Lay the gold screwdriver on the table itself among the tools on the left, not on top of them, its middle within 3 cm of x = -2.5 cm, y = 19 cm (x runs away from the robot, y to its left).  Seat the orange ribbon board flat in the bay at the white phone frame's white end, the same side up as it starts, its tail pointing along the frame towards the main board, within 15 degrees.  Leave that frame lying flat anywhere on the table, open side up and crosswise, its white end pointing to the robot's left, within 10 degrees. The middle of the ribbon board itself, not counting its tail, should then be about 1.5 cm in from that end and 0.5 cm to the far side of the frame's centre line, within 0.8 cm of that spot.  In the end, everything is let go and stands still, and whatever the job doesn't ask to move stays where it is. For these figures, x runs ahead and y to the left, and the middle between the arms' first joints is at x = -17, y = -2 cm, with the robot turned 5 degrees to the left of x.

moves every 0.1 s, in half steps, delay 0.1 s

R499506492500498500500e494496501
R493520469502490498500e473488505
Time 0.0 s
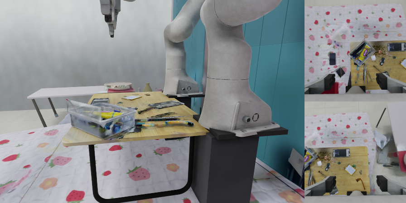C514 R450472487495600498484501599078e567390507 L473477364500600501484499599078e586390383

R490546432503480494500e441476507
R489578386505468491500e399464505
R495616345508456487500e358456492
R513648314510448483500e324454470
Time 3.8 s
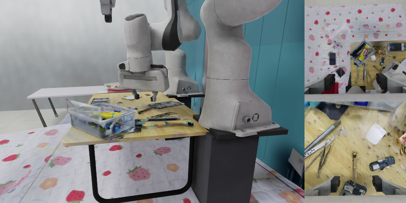C514 R493539417510598516414500551051e515393468 L473477364500600501484499599078e586390383

R491540477500500500481
R492542479502500498485
R494538481502500498490
R496530485502500498509
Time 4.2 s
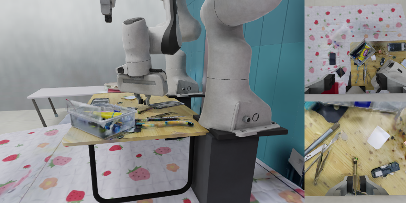C514 R492542415509598516414500551017e513395464 L473477364500600501484499599078e586390383

R495526489
R497522494
R498520496
R498518496
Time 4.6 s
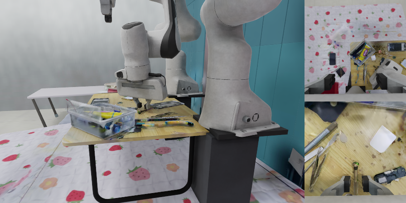C514 R492546414510598517414500551022e511397461 L473477364500600501484499599078e586390383

R498516496
R498514496
R498514496
R498514496
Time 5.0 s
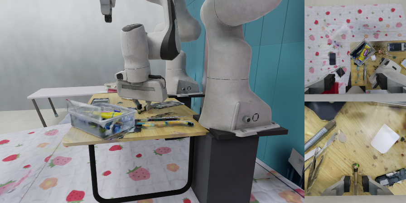C514 R492547414510598517414500551022e510398460 L473477364500600501484499599078e586390383

R498512496
R500510496
R500508496
R498508496
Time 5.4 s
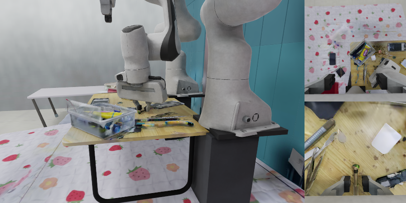C514 R492548414510598517414500551022e510399459 L473477364500600501484499599078e586390383

R498506498
R498506498
hold
hold
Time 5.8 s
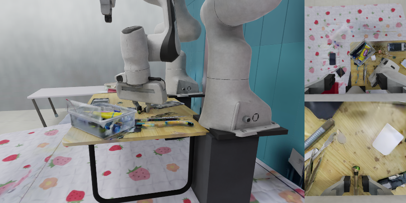C514 R492549413510598517414500551022e509399458 L473477364500600501484499599078e586390383

hold
hold
hold
R500498500500500500495
R500498502500500500495
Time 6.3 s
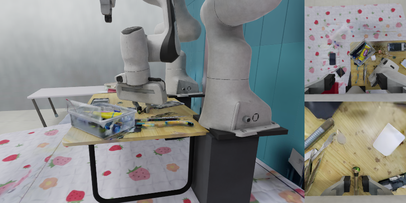C514 R492549413510598517414500551020e509400458 L473477364500600501484499599078e586390383

R500498502500500500493
R500498502500500500494
R500498502500500500495
R502498500500500500495
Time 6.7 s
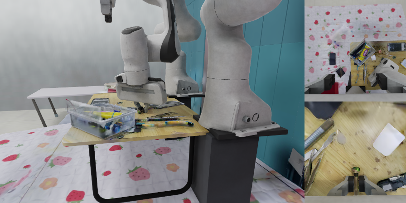C514 R492549413510598517414500551009e509400458 L473477364500600501484499599078e586390383

R502498500500500500495
R502498500500500500495
R502472500500500500506
R502446500
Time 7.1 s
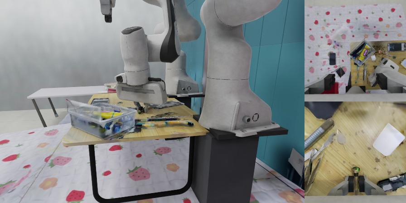C514 R492549413510598517414500551008e510399458 L473477364500600501484499599078e586390383

R503434492500508500500
R508428487500514500500
R515436478500528500500
R521448472500540498500
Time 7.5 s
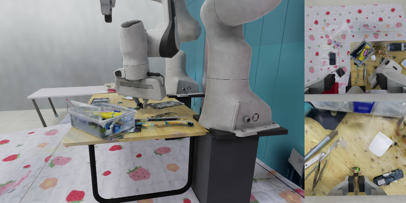C514 R490544411509598516416499555008e511397461 L473477364500600501484499599078e586390383

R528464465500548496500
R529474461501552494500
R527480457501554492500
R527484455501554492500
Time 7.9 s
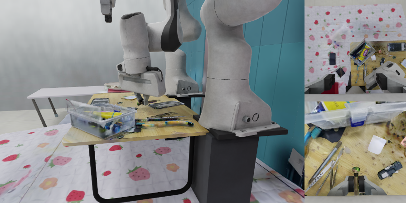C514 R492539406511599512431498572008e514395462 L473477364500600501484499599078e586390383

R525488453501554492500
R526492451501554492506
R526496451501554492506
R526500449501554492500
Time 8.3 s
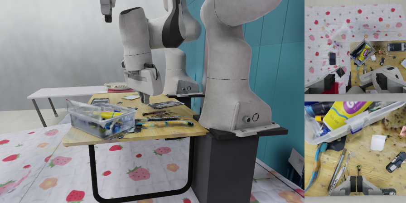C514 R494537400513599508450499586002e515396462 L473477364500600501484499599078e586390383

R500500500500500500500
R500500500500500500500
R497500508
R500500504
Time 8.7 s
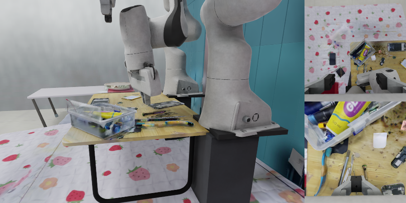C514 R496537396514599506462499592000e516396461 L473477364500600501484499599078e586390383

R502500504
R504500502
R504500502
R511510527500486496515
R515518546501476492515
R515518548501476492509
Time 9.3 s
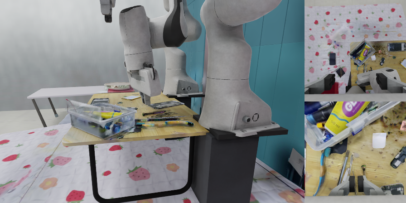C514 R496537398514599507460499591011e516396461 L473477364500600501484499599078e586390383

R513524546501478494506
R510526537499480494506
R507524529499484494505
R504528519496488496500
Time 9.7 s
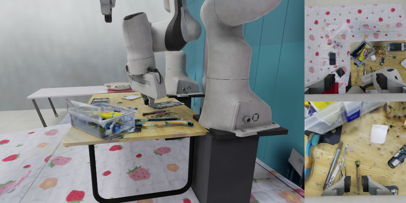C514 R498541404515598511450498587020e515396461 L473477364500600501484499599078e586390383

R501530508496494496500
R500532504496496496500
R500526502
R500522500
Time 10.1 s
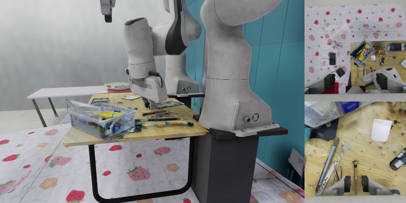C514 R498544406515598511448499585020e514397459 L473477364500600501484499599078e586390383

R498520498
R498518496
R499516494
R499516494
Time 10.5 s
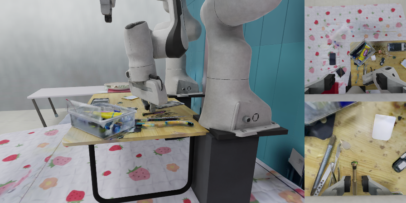C514 R498546406515598511448499585020e513399458 L473477364500600501484499599078e586390383

R499514494
R499514494
R497514492
R497512492
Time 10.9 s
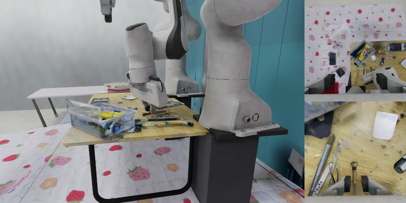C514 R498547406515598511448499585020e513399457 L473477364500600501484499599078e586390383

R497510492
R497510492
R497508494
R497508494
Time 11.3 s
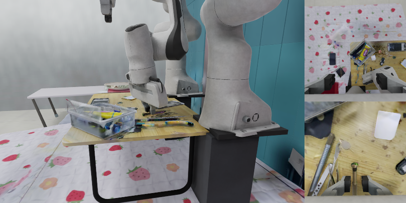C514 R498548406515598511447499585020e512400456 L473477364500600501484499599078e586390383

R498506496
R500504496
hold
R504498498
